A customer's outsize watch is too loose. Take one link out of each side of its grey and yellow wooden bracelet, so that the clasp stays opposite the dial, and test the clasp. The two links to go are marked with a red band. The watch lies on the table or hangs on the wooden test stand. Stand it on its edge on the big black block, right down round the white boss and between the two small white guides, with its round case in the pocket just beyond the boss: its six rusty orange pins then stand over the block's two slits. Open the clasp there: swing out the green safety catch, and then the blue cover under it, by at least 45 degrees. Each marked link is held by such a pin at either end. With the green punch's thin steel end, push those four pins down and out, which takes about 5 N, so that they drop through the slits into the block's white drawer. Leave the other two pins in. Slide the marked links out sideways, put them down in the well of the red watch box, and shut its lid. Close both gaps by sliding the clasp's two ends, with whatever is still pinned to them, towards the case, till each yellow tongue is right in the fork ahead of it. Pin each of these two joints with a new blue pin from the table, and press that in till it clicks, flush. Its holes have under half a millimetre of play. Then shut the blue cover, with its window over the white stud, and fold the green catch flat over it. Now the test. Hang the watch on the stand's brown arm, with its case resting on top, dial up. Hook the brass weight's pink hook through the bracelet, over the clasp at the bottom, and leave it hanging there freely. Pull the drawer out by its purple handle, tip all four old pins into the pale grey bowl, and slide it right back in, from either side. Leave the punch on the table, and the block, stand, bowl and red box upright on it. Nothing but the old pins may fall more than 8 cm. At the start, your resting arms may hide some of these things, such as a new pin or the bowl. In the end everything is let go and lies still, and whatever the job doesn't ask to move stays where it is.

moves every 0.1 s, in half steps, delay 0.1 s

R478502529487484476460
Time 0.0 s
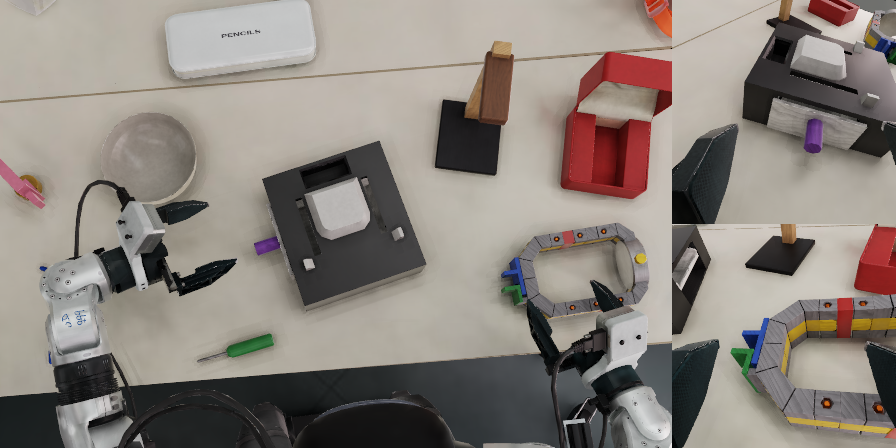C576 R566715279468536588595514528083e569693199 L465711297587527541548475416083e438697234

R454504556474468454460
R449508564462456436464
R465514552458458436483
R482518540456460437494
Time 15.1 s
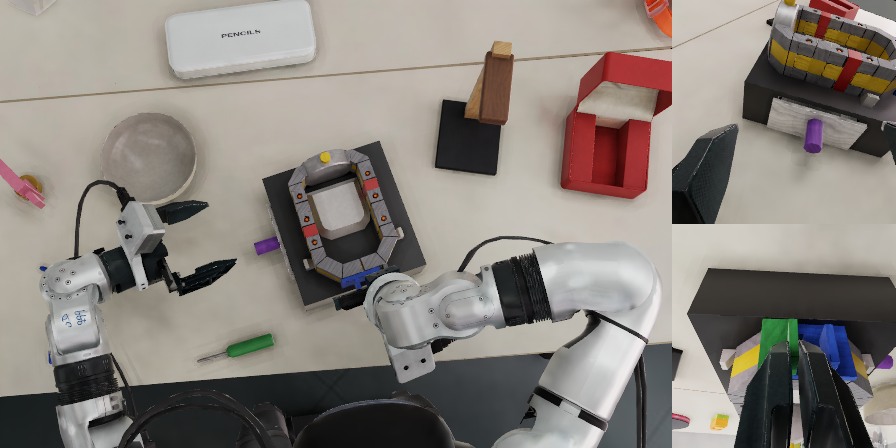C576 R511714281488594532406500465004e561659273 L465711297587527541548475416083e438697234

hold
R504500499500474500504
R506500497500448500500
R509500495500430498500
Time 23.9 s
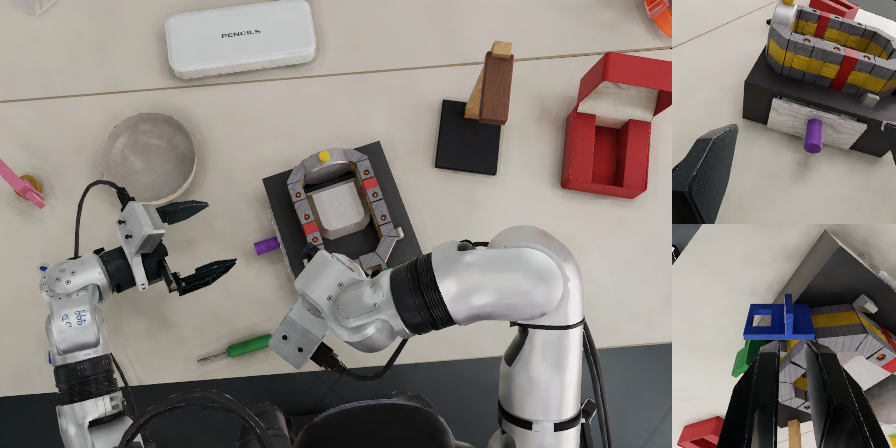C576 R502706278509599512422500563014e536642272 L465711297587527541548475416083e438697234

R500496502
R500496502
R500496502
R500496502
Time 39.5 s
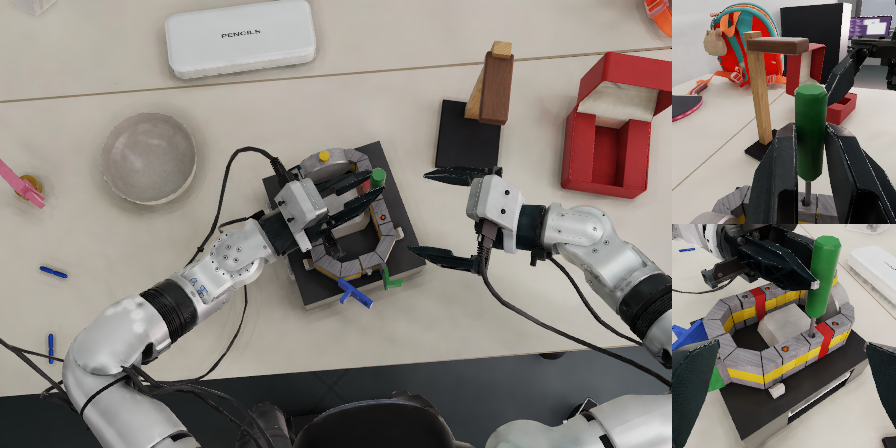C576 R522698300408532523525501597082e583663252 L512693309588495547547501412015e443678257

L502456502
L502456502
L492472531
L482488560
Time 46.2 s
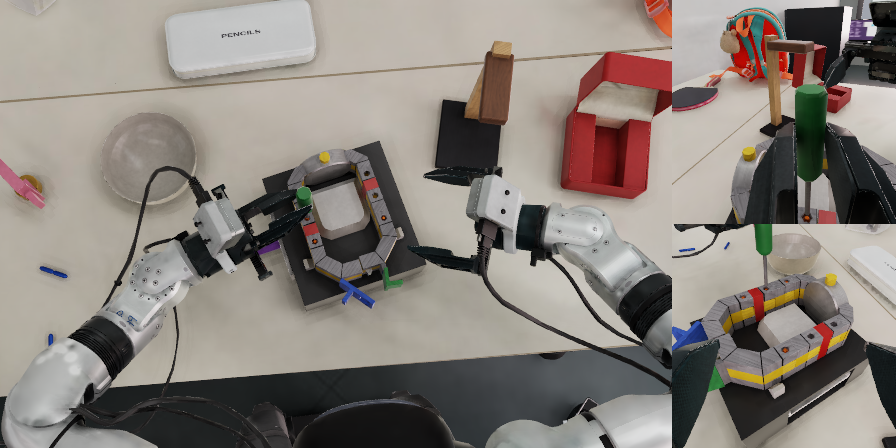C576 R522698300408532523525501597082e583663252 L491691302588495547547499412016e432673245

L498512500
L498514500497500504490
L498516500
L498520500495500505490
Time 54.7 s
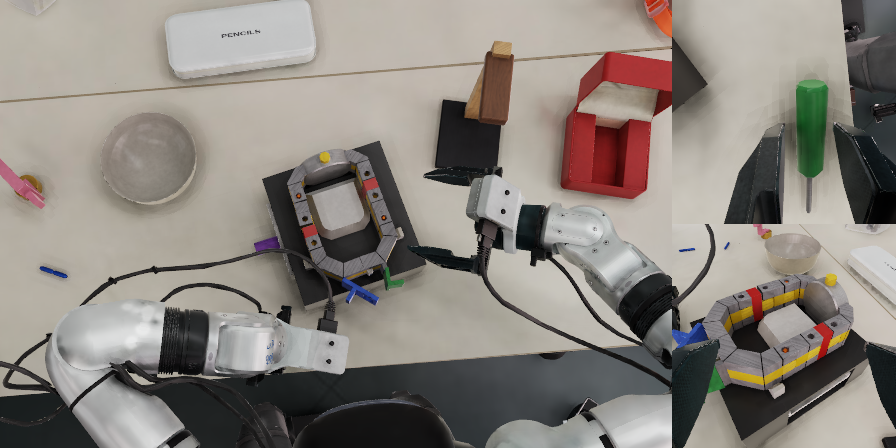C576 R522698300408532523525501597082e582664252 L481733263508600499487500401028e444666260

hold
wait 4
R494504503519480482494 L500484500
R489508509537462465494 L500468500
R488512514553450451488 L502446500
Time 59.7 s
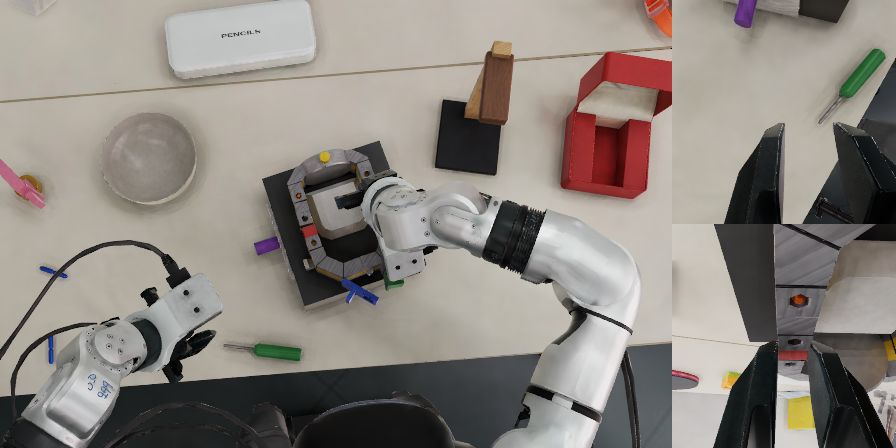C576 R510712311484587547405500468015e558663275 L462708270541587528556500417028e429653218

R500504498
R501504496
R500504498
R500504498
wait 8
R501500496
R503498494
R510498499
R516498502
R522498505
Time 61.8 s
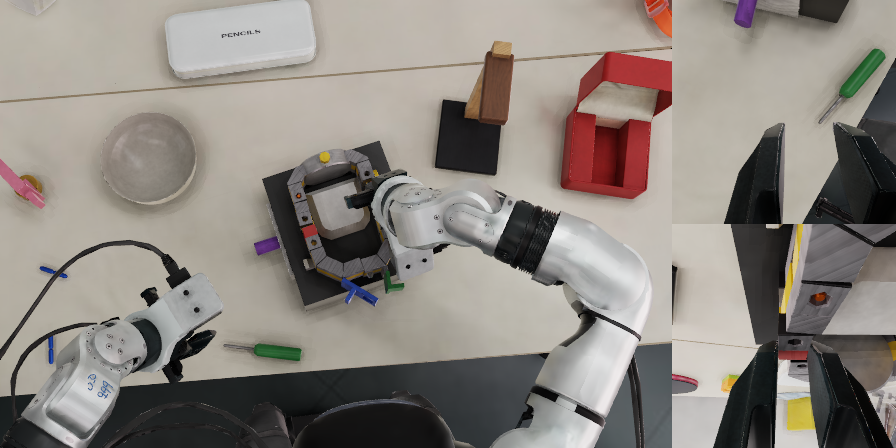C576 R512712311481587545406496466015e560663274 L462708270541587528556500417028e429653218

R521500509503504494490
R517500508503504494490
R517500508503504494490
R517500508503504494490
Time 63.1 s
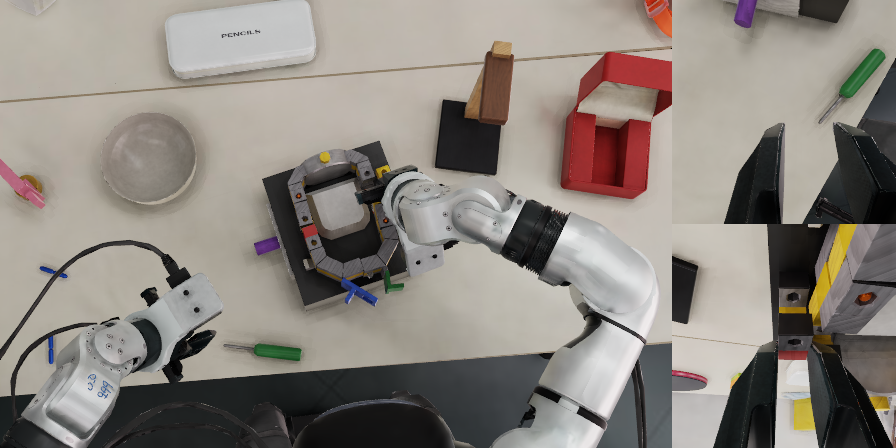C576 R516712313485587546405500468015e562662273 L462708270541587528556500417028e429653218

R500456500
R492426499
R480404497499498510490
R526434489503504510490
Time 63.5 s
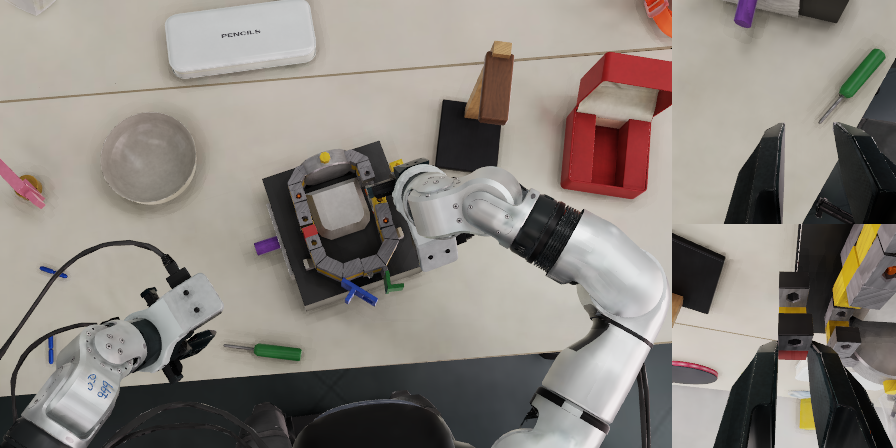C576 R519704314488588547405504469015e565659270 L462708270541587528556500417028e429653218

R569476479507512511490
R596504481511516510490
R586508490515512510490
R590504506517514508490
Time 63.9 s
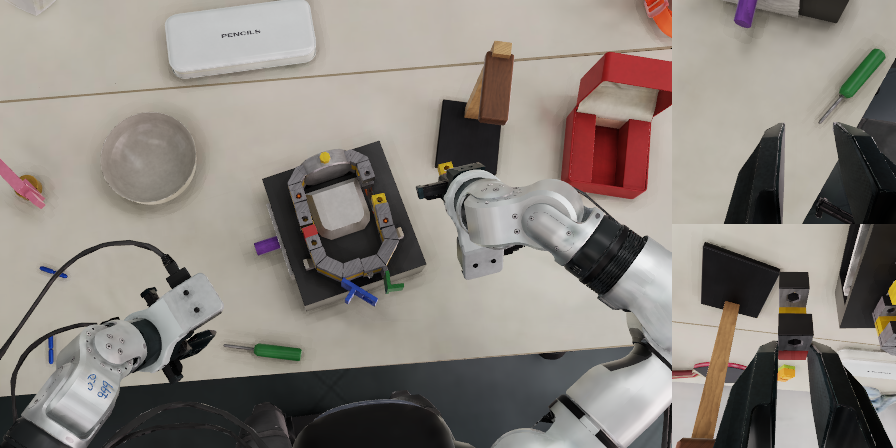C576 R538704310493586550402502482015e574657262 L462708270541587528556500417028e429653218

R593504515517514508490
R593506527517514506490
R598508534517516506490
R603510545518518504490
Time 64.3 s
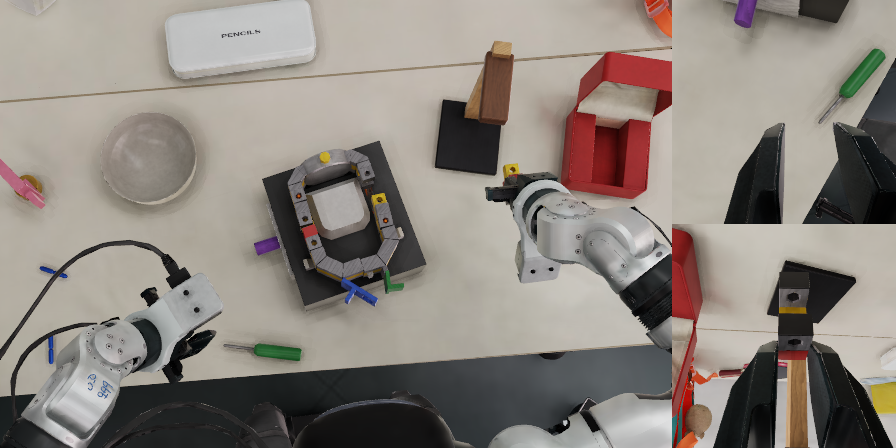C576 R558708312498583556400502494015e581657253 L462708270541587528556500417028e429653218

R604508551518520504490
R605508559520520503490
R606508565520520503490e498530518
R600508576518520502490e487542539
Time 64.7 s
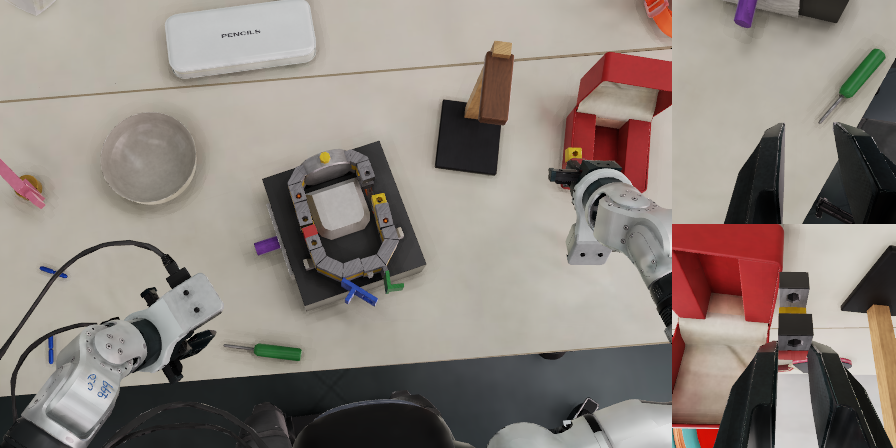C576 R578713319507579561400502508015e581659253 L462708270541587528556500417028e429653218

R595498588520520503490
R561480567518514502490
R536482531512508500490
R506482513508500501490
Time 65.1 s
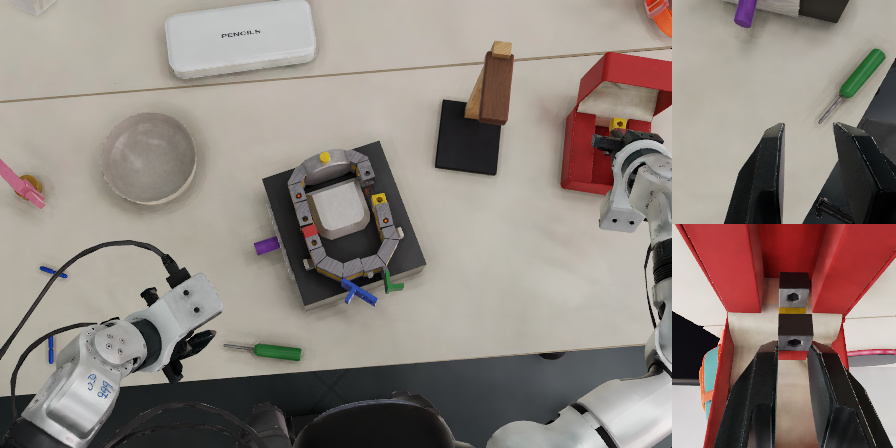C576 R591715329514575564402503518015e579665259 L462708270541587528556500417028e429653218

R488486512505496505490
R490486513505496505490
R488486512505496505490
R488490511506498503490
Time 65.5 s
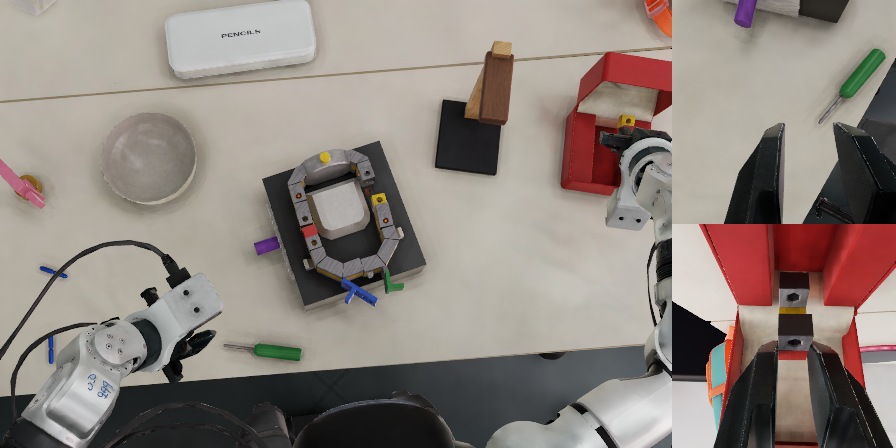C576 R591714330512575565401502517015e579665259 L462708270541587528556500417028e429653218

R491494507
R493494505
hold
hold
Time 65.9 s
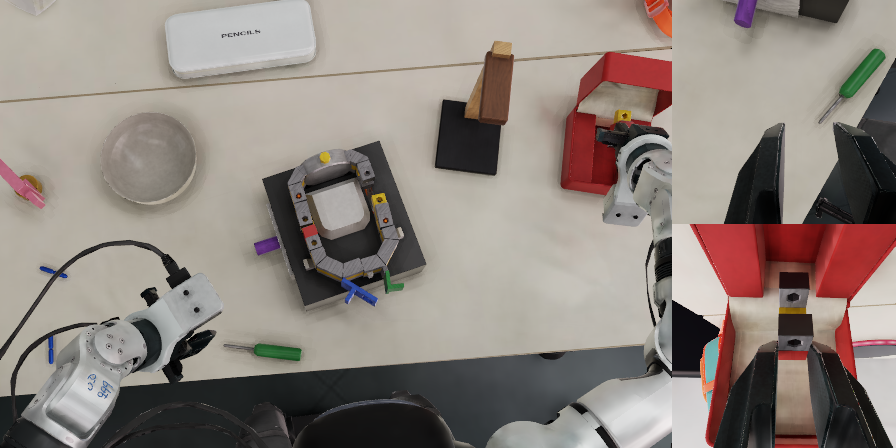C576 R590713330512574566401501516015e579665259 L462708270541587528556500417028e429653218

hold
R500508500504500501490
R500518500506502501490
R500526502
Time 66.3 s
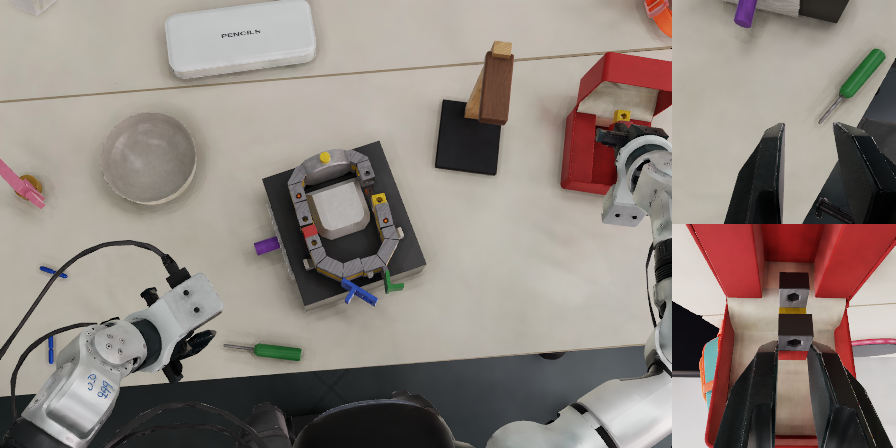C576 R590715330511573567401501516015e579666259 L462708270541587528556500417028e429653218

R501528504
R513532510
R525534511
R527532506
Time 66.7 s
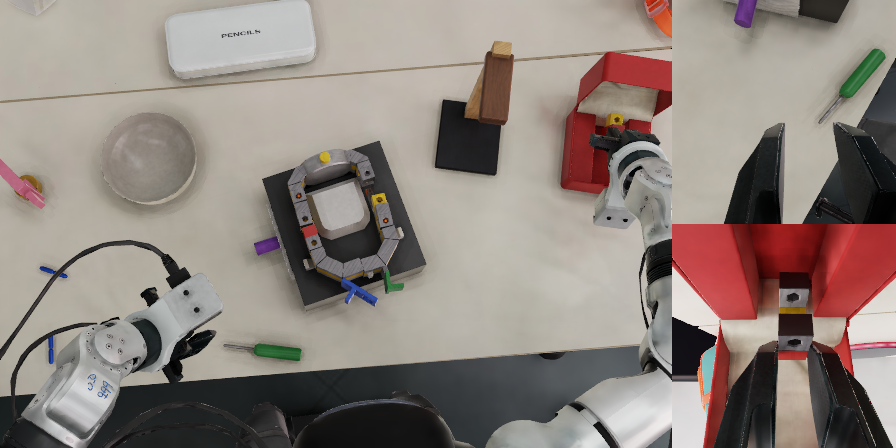C576 R590720332510572569401497516015e578669260 L462708270541587528556500417028e429653218

R526528500
R515518496
R508512497
R505506497
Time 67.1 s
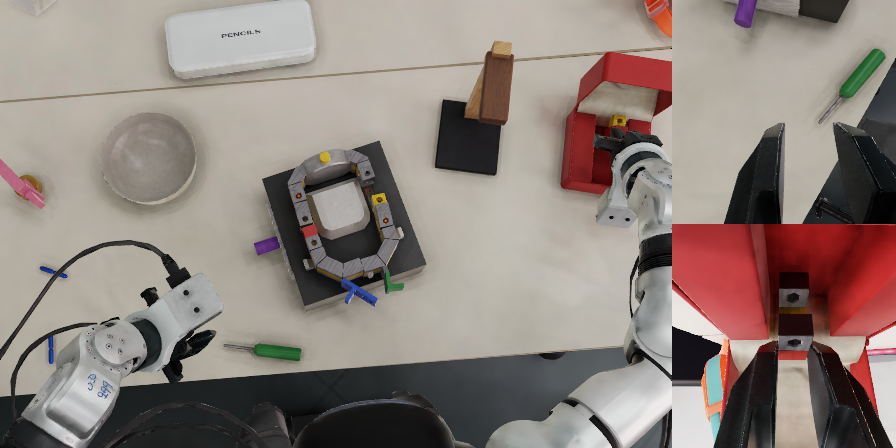C576 R592722333510572569401498517015e576671262 L462708270541587528556500417028e429653218

R507506495
R505506495498498498514
R503506496498498498510
R503504496498500498507
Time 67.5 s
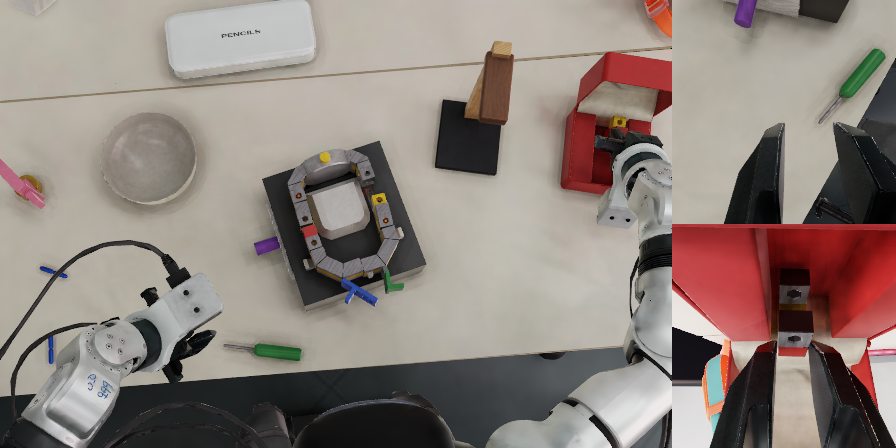C576 R592723332510572569401498517025e576671261 L462708270541587528556500417028e429653218

R505502497
hold
hold
hold
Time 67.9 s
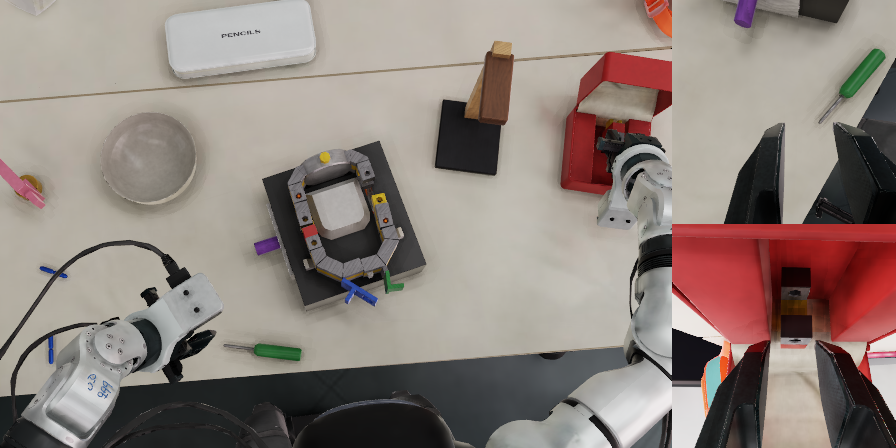C576 R593723332511572569401499517025e577671261 L462708270541587528556500417028e429653218

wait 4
R500484500
R500468502
R496448501
R492438503
R448446485490486503506
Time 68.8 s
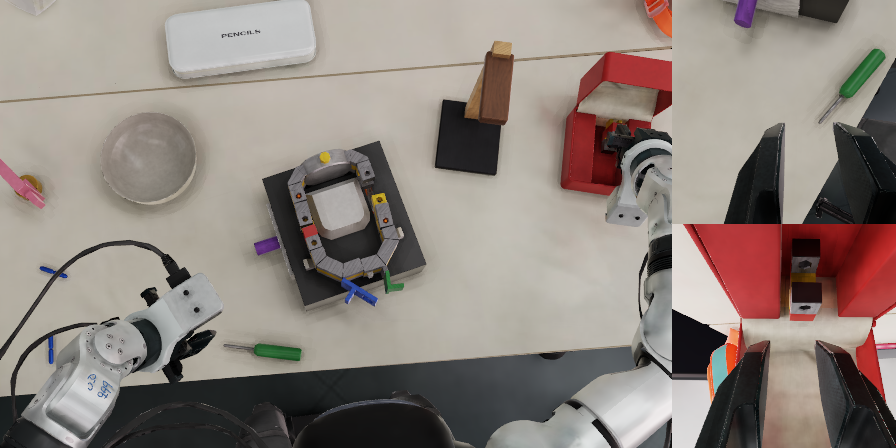C576 R594715332513572569402500518025e578667260 L462708270541587528556500417028e429653218

R401456470479476503506
R366468459473468504500
R354472458473466506500
R357478456475468505500
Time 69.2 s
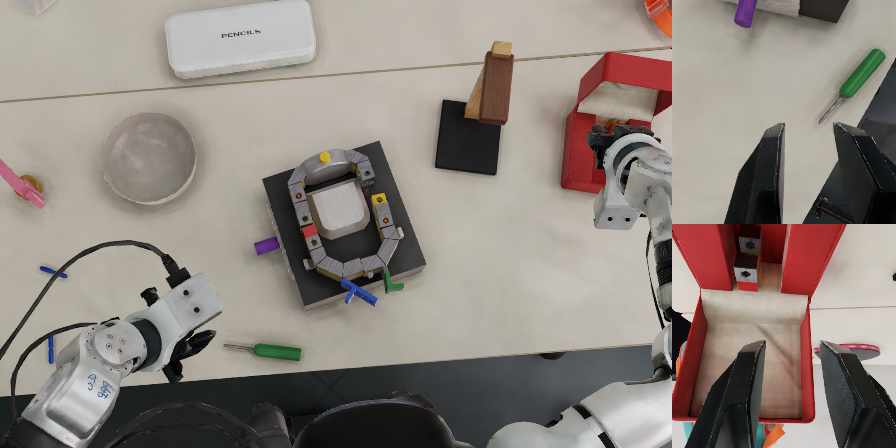C576 R577708326504580560400502503030e579661258 L462708270541587528556500417028e429653218

R359478454475472503500
R357480454477472503500
R353480453479472503500
R357484452481476503500
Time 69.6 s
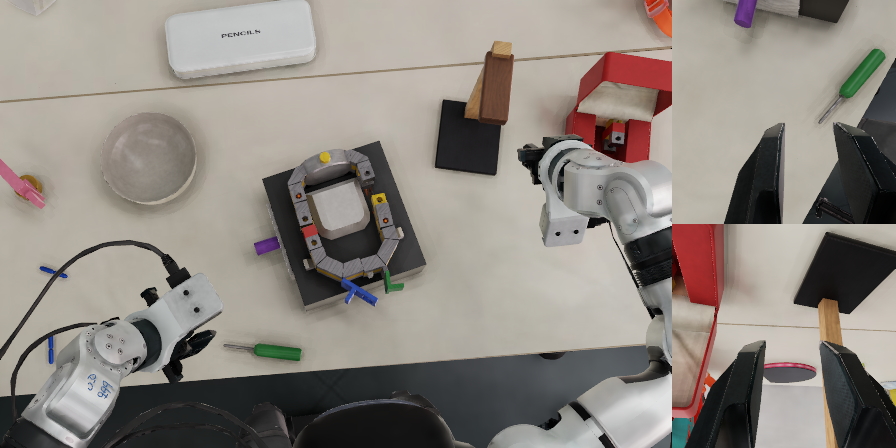C576 R555705319497587549401502489030e576659261 L462708270541587528556500417028e429653218

R358486450481478503500
R359490450484480502500e453512546
R361490451486484500500e445514549
R361490453488486502500
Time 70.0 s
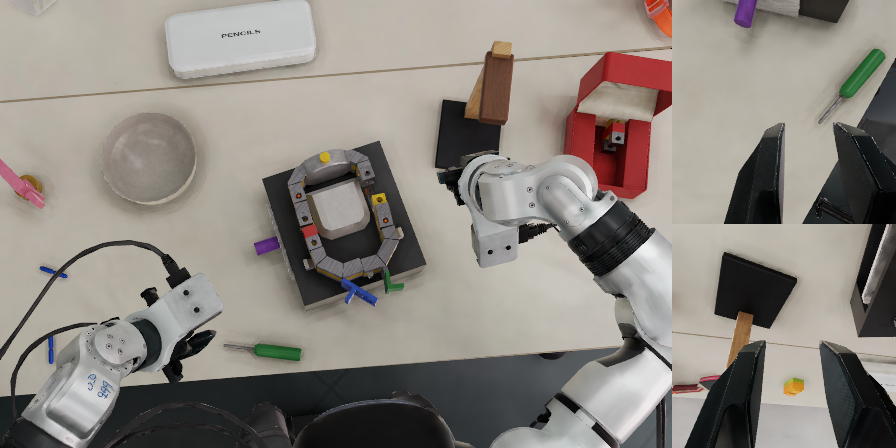C576 R531704311492592539403502476030e568660268 L462708270541587528556500417028e429653218

R365488453490488503500
R367494453492490503500
R369502454492492501500
R371508456494496501500
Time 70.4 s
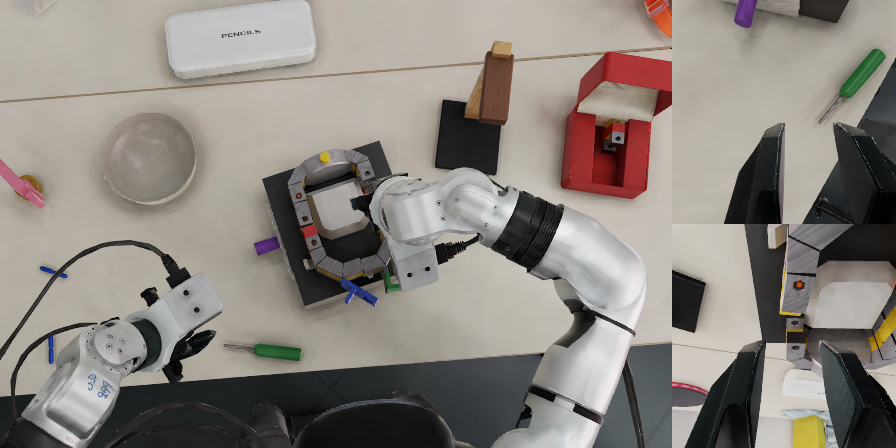C576 R507704302490594533405501468030e554661275 L462708270541587528556500417028e429653218

R373512458496498501500
R417506472e429488504
R465496491e470482500
R492492501
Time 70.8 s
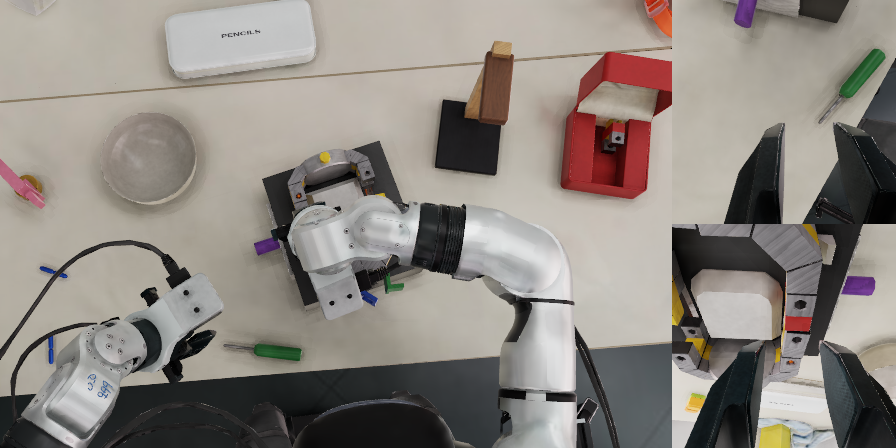C576 R492706298490594532405501468030e541662278 L462708270541587528556500417028e429653218

R491496495
R488492496
R489492494
R490494497
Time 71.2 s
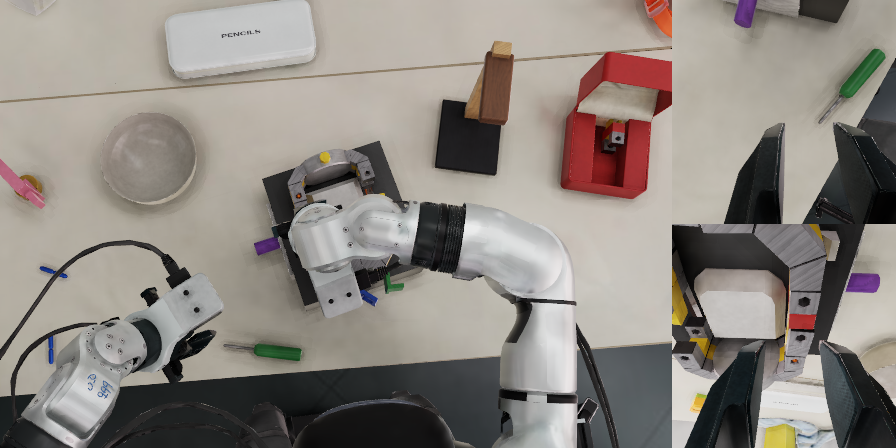C576 R492706298490594532405501468030e541661278 L462708270541587528556500417028e429653218

R492496497
R494496497
R496498497
hold
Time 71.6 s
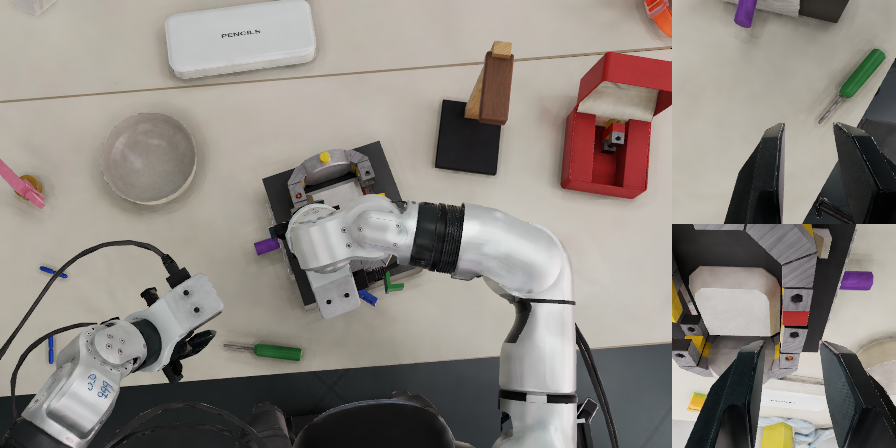C576 R491706297489594531405500468030e541661278 L462708270541587528556500417028e429653218

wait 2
R501516496
R499534494498502500500
R501544496
R504544501
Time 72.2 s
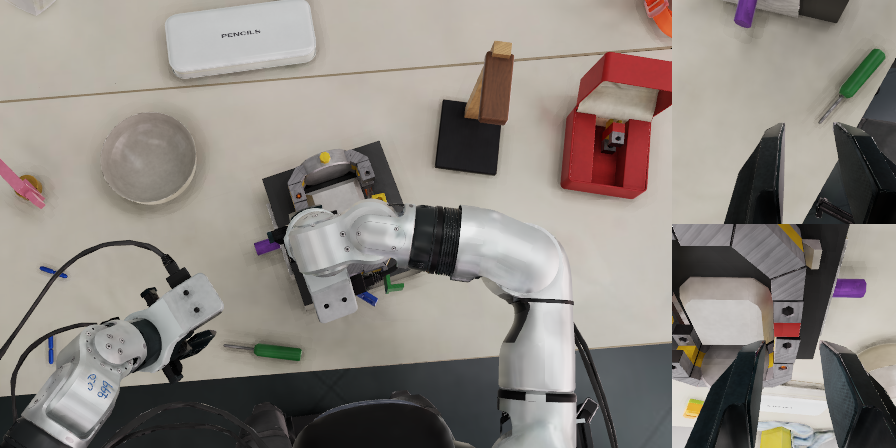C576 R490710296488595529405498468030e541662278 L462708270541587528556500417028e429653218

R504526503e500502500
R504514503e498496500
R506508503503500496492
R504506501500500498492
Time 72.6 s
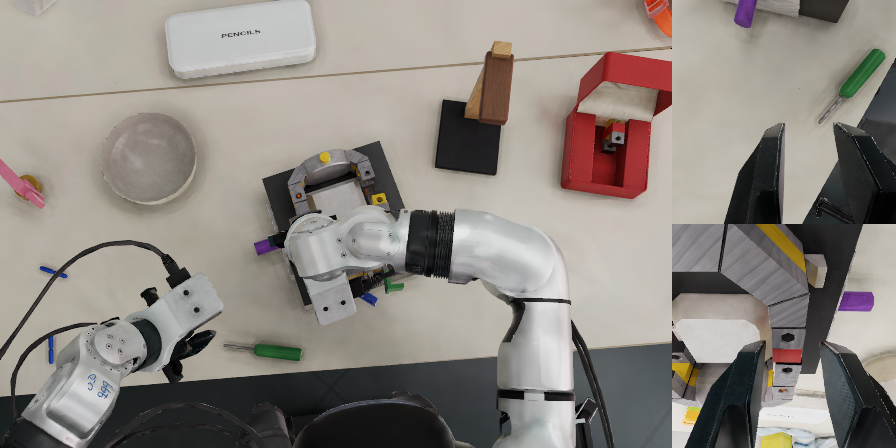C576 R491713296489595531405499468027e540663278 L462708270541587528556500417028e429653218

R504504503500500498484
R504502503500500498486
R502502500500500500489
R502502500500500500490
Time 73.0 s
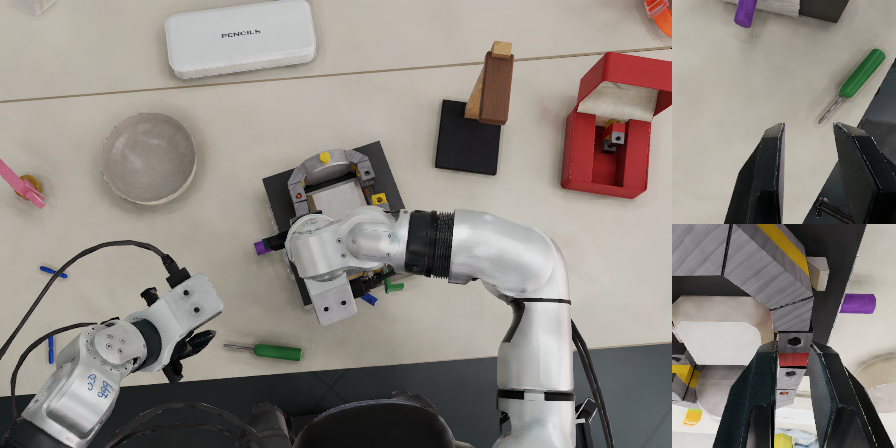C576 R491713296489595531405499468016e540663278 L462708270541587528556500417028e429653218

R502502500500500500494
R502502502500500500494
R502502500500500500494
hold
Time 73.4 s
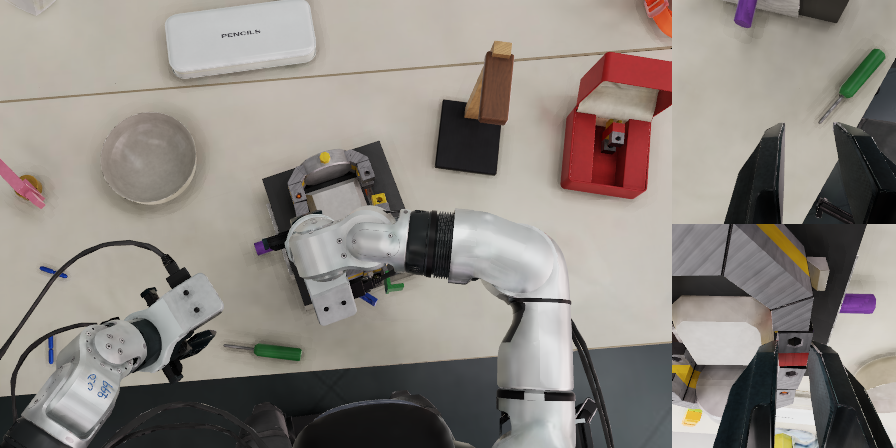C576 R491713296489595530405499468016e540663278 L462708270541587528556500417028e429653218

hold
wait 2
R503500496
R505498495
R503498492
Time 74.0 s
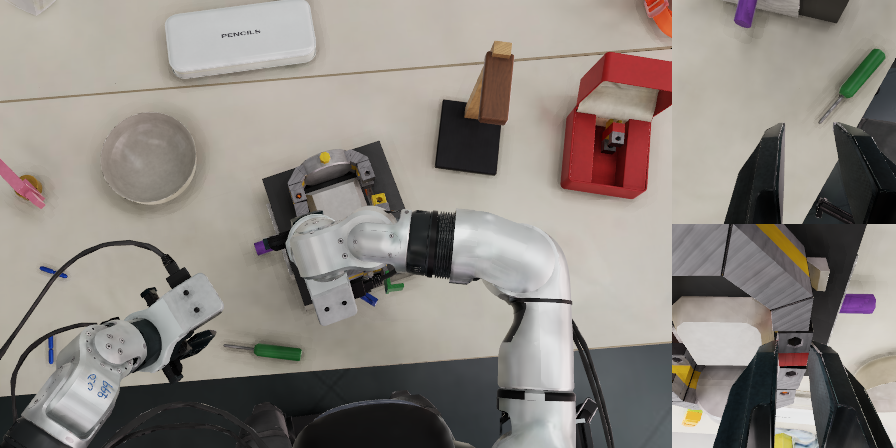C576 R491713296489595530405499468016e541663278 L462708270541587528556500417028e429653218

R501498496
R496498497
R490498499
R482498496e480486499
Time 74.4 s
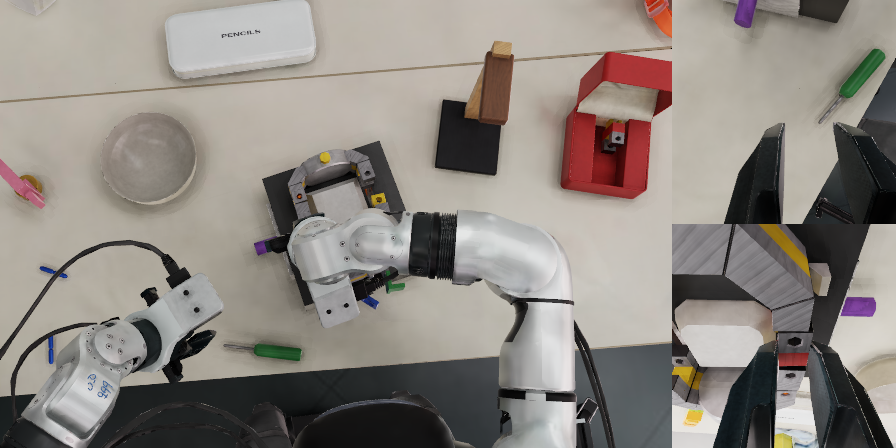C576 R491713295489595531405500468016e540662278 L462708270541587528556500417028e429653218

R473498492e472484498
R465498489
R459498488497502506490
R463498491497500510490
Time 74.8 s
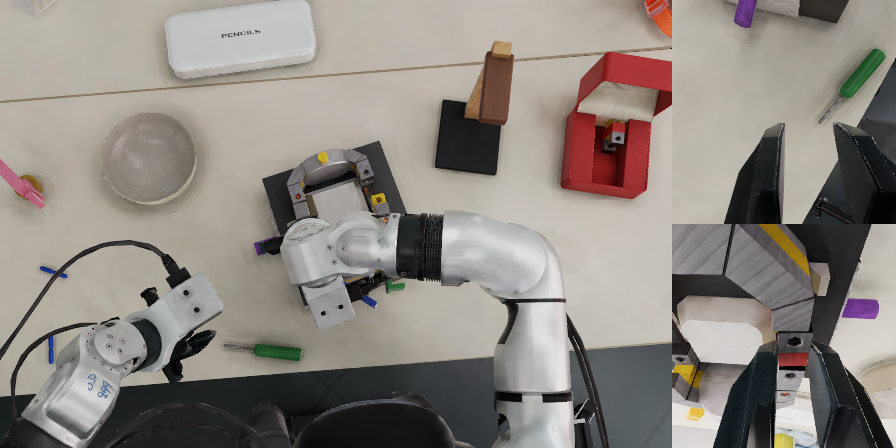C576 R490713296495594533405505470016e538661278 L462708270541587528556500417028e429653218

R469498490496498512490
R480498487495496507490
R480498487495496507490
R480498487495496507490
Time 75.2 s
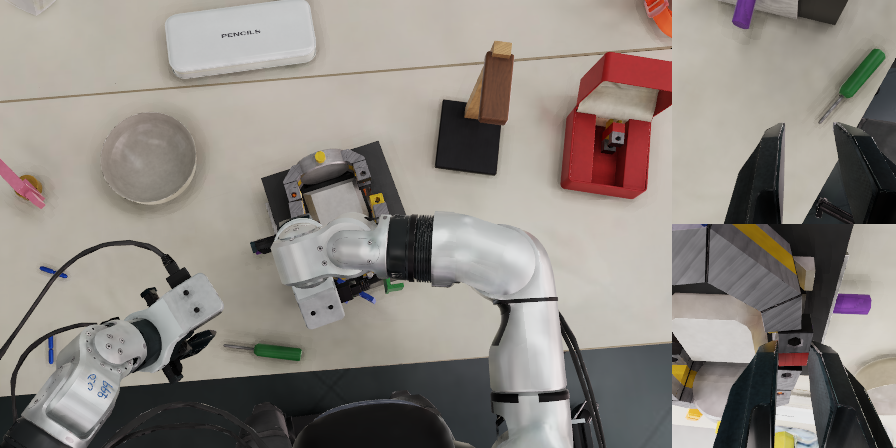C576 R489713296494594533405504471016e536661278 L462708270541587528556500417028e429653218

R482498487497496508490
R482498487497496508490
R481498489497496508490
R481498489497496508490
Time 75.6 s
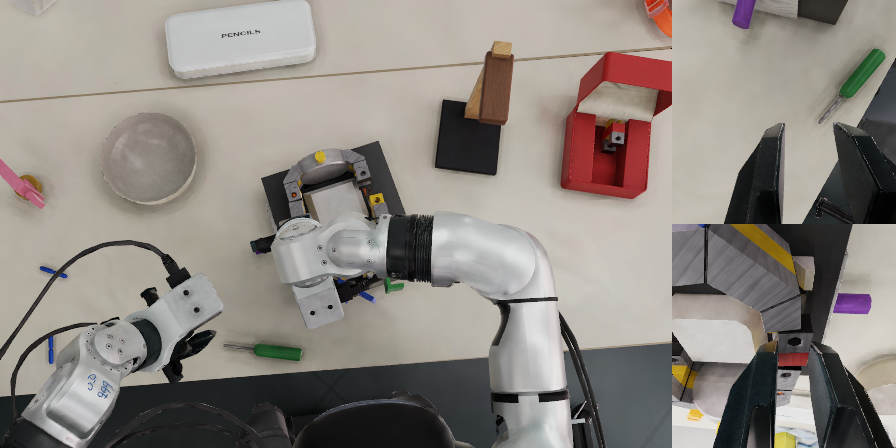C576 R488713296494594533404504471016e536661278 L462708270541587528556500417028e429653218

R481498489497496508490
R481498489497496508490
R481498489497496508490
R481498489497496508490
R481498489497496508490
R483498490497496508490
R481498489497496506490
R495498493497496508490
R508496497497496508490
R505498493497494506490
R501498492
